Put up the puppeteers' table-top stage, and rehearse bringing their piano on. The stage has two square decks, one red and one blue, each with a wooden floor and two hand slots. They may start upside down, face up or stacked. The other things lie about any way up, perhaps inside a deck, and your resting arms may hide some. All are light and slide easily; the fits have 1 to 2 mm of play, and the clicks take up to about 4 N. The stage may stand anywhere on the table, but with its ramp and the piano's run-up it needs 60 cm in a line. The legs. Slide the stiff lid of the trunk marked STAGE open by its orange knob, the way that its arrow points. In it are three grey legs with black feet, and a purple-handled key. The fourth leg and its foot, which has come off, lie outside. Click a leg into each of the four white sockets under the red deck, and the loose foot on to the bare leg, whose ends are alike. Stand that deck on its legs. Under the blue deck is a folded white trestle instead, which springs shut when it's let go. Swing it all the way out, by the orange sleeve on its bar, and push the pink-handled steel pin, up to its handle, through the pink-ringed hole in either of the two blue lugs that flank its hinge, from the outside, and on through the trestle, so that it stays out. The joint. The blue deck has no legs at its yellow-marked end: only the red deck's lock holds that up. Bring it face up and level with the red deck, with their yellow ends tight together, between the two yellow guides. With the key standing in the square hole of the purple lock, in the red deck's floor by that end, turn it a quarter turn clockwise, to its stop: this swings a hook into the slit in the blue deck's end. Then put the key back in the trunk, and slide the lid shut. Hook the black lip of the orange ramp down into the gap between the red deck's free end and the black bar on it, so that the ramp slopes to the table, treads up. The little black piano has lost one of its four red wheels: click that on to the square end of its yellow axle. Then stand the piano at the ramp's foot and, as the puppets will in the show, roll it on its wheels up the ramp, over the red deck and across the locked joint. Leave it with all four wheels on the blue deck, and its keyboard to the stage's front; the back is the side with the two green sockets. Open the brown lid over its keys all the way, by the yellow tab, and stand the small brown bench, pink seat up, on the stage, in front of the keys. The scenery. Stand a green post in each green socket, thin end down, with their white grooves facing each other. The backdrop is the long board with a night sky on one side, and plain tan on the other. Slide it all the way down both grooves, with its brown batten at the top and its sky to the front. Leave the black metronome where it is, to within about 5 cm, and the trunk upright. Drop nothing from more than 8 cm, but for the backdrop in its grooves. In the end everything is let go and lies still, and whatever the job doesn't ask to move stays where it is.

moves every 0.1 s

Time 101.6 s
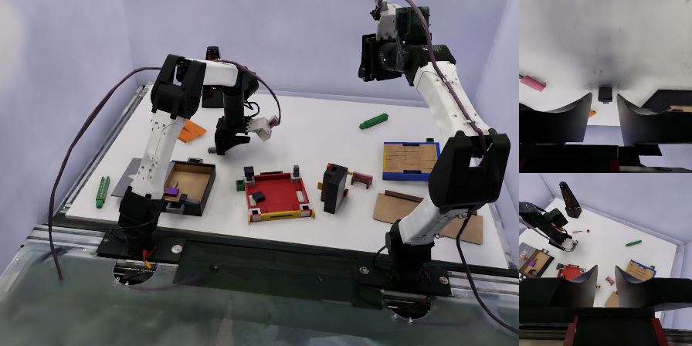C540 R564634502472538588595501530034 L472716532498600502488502401050

L498509497
L498508498
L499505499
L500502500
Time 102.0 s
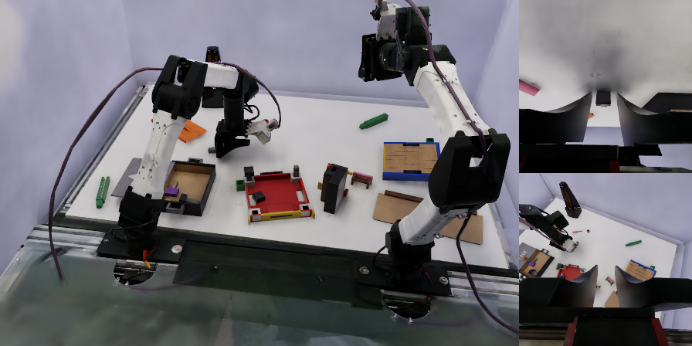C540 R564634502472538588595501530034 L472718532497600500489500401050

hold
hold
L500499500500500500460
L501499500500500500460
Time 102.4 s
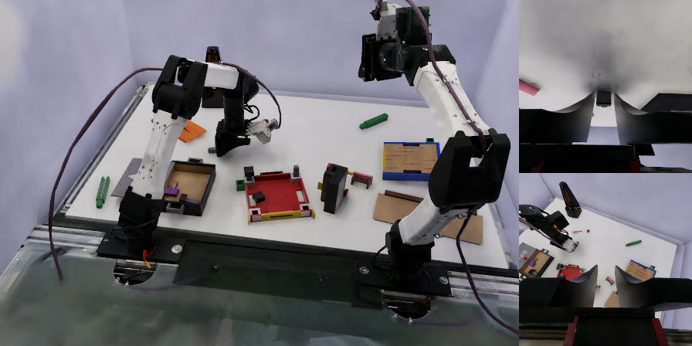C540 R564634502472538588595501530034 L472718532497600501490500401032

L500499500500500500472
L500499500500500500486
L500499500500500500486
L500499500500500500486
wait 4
L500489500
L500480500
L501468500501499494490
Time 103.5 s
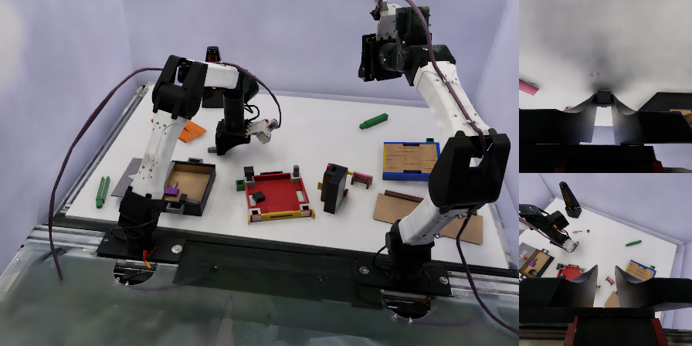C540 R564634502472538588595501530034 L472717532497600500490500401025

L503457501502499488490
L507446497502497481490
L511434494503497475490
L520430486504496471490
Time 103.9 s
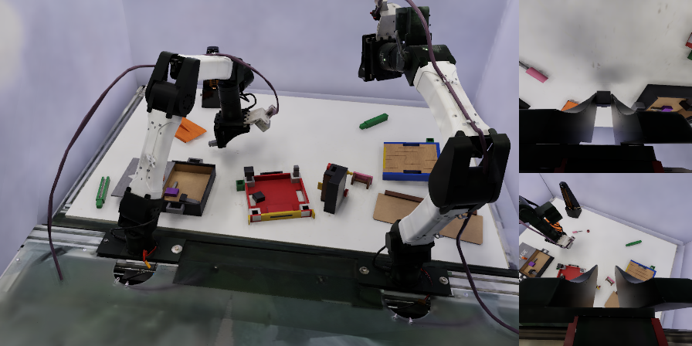C540 R564634502472538588595501530034 L473707531509600501493501400025

L528433476503497469490
L534448466501498471490
L537462462499498474490
L539470465500498476490
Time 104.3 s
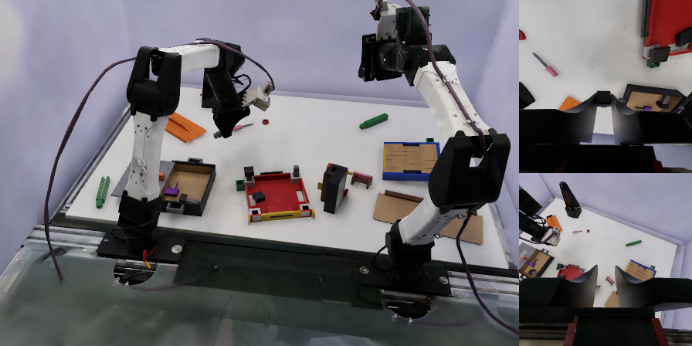C540 R564634502472538588595501530034 L478694523529596502497503400025

L543474468501498477490
L543474470502498478490
L543473472503497478490
L543475472504497478490
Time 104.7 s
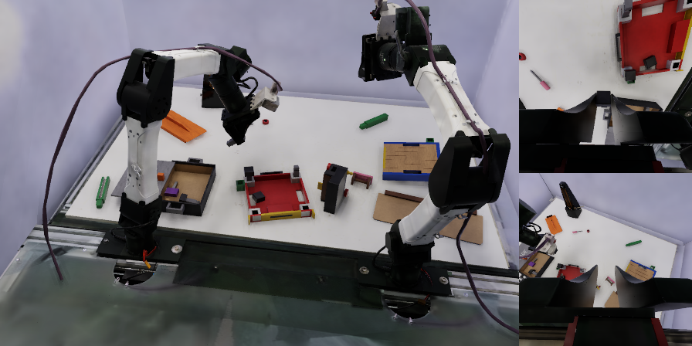C540 R564634502472538588595501530034 L489691510544590501499502400025

L544476471504497478490
L543477472504497478490
L545477473504497478490
L545478474504497478490
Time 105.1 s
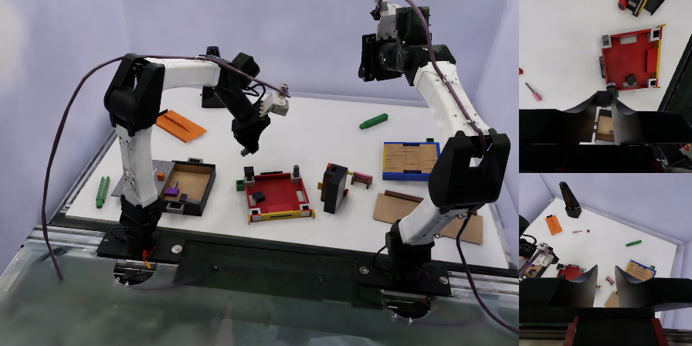C540 R564634502472538588595501530034 L498690498554584503501502400025

L544479474504497478490
L545480474504497477490
L545479474504497477490
L545478475504497476490
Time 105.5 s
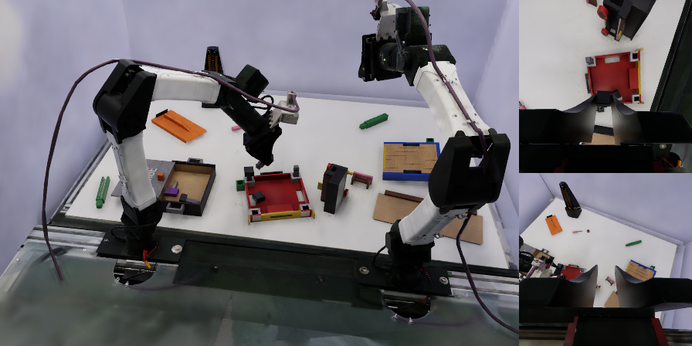C540 R564634502472538588595501530034 L508691487564576503503501400025

L546479476504496475490
L545480478505495475490
L544480480505494474490
L545481481505494472490
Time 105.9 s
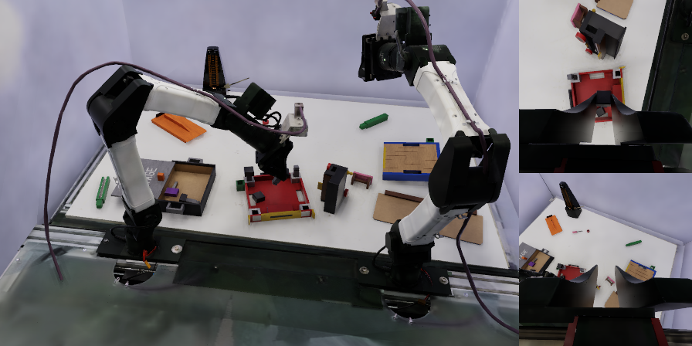C540 R564634502472538588595501530034 L518694475574567503504500400025

L545482482505493469490
L539478489506494471490
L536479494506493468490
L534479500506493465490
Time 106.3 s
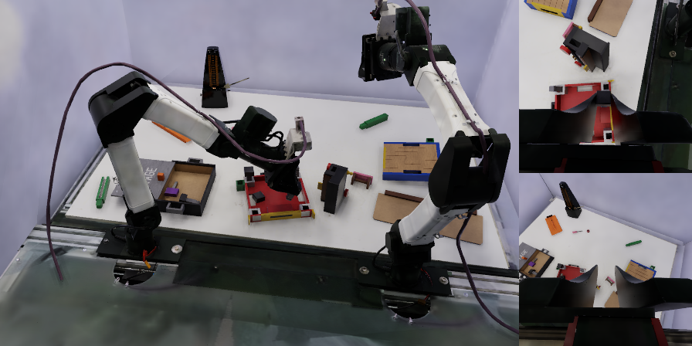C540 R564634502472538588595501530034 L525698467584553507508499400025

L527481502505494470490
L523484504505495471490
L521479507506495471490
L518479507506496471490
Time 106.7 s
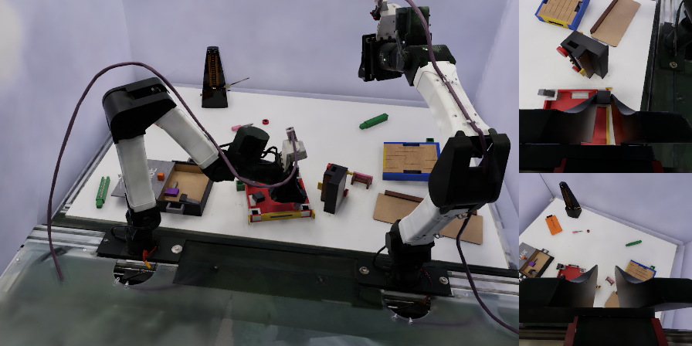C540 R564634502472538588595501530034 L528702466591541511513498401025

L515477506505497477490
L513476505505498481490
L512475504505499484490
L511479504505500485490
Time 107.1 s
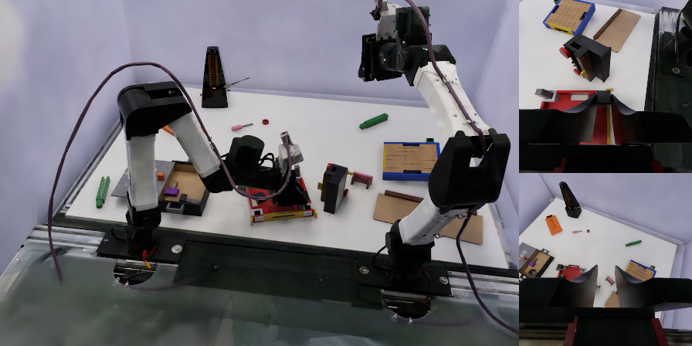C540 R564634502472538588595501530034 L529704467594531514516498401025

L510483503504500487490
L508486503504500488490
L508486502504500489490
L507484502504501490490
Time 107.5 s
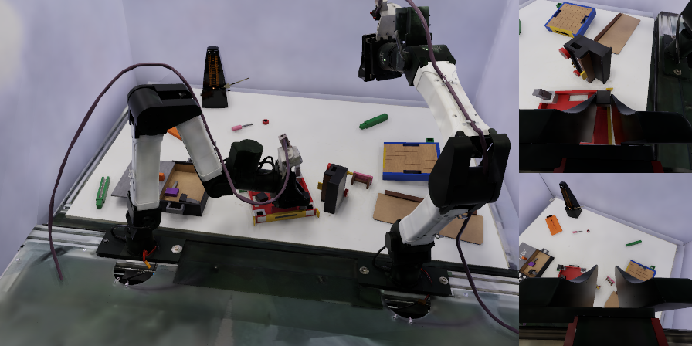C540 R564634502472538588595501530034 L530705467595527515516498401025

L506484502503501491490
L505484501503500492490
L505484501503501493490
L505484501503501493490
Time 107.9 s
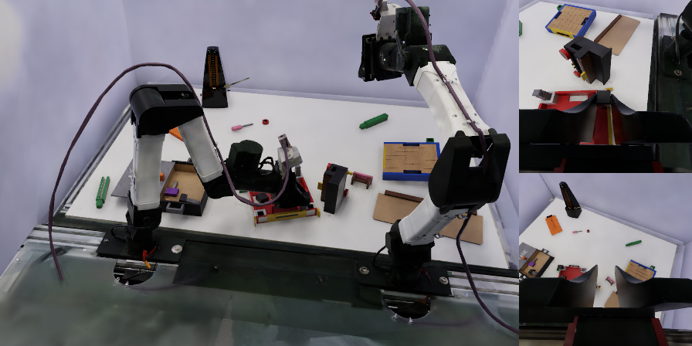C540 R564634502472538588595501530034 L530705467595526515516498401025

L505484501503501493490
L505484501503501493490
L504485501503500493490
L504488501502500495490
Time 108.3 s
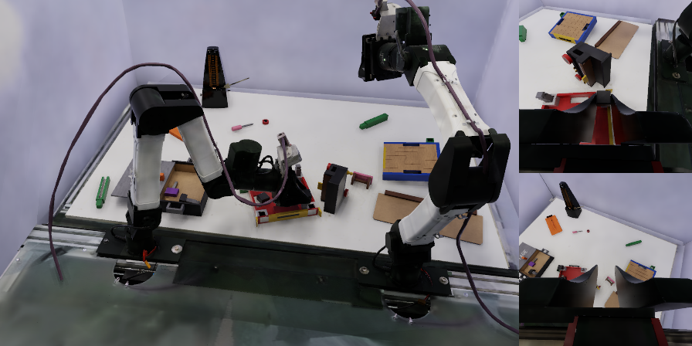C540 R564634502472538588595501530034 L531703468596523515516499401025

L502492501501500496490
hold
hold
L499504499
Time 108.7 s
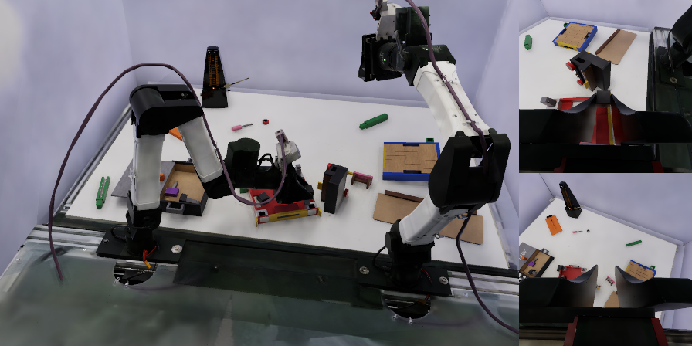C540 R564634502472538588595501530034 L532700468597517515515500401025

L498505499
L498505499
L499505500
L499504500
L499504500
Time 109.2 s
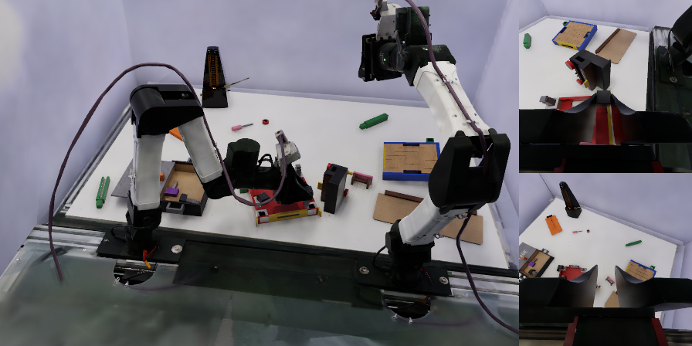C540 R564634502472538588595501530034 L532701468597518515515500401025

L499503500
L499503500
L502503501500499502490
L505503502500497502490
L508502503500496502490
L511499505500494501490
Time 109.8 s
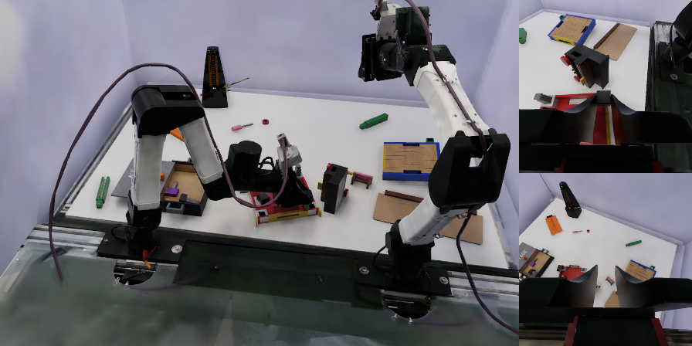C540 R564634502472538588595501530034 L532703467597521515515499401025

L513495509500493499490
L514495510500492499490
L511495510500494499490
L508495508500495499490
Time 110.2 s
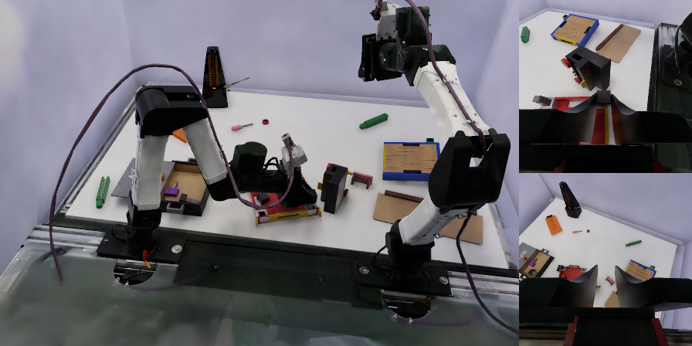C540 R564634502472538588595501530034 L534703467596521519520499402025

L505495507501496499490
L505495507501497499490
L505495506
L505495506
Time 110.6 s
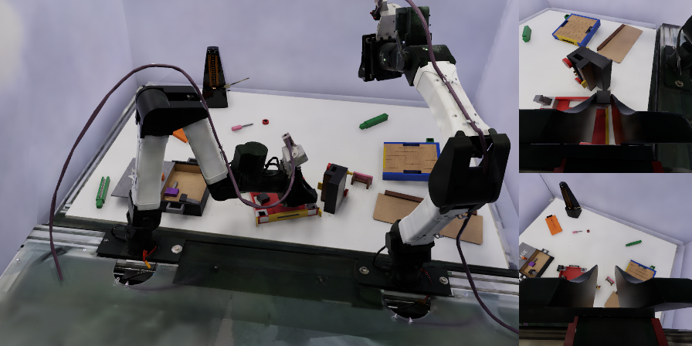C540 R564634502472538588595501530034 L535703468595522520521499402025

L504495505
L504495504
L503495502
L502496501
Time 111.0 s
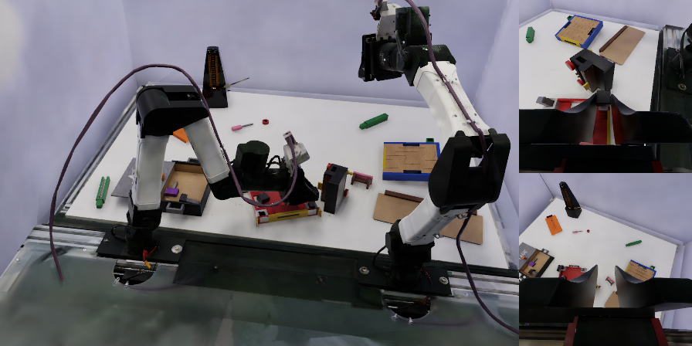C540 R564634502472538588595501530034 L536702469595521522523499403025

L501498500
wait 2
L500500500
L500502500
L500503500
L500503500
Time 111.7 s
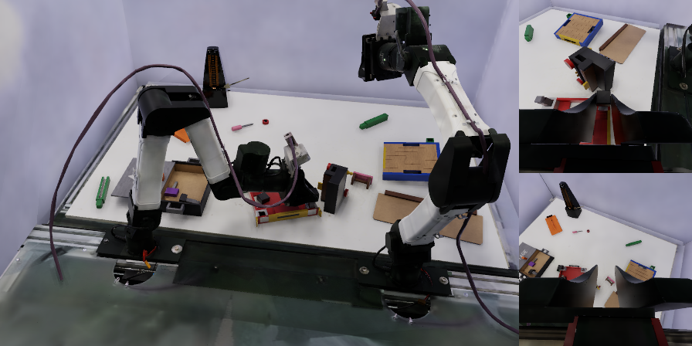C540 R564634502472538588595501530034 L535703469595522522523499403025

L500501500
L500501500
L500502500
L499502500
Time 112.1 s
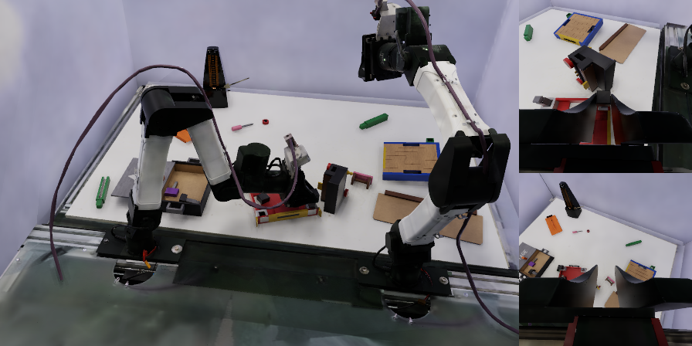C540 R564634502472538588595501530034 L536704469595522522523499403025

hold
hold
L499498500
L499497500
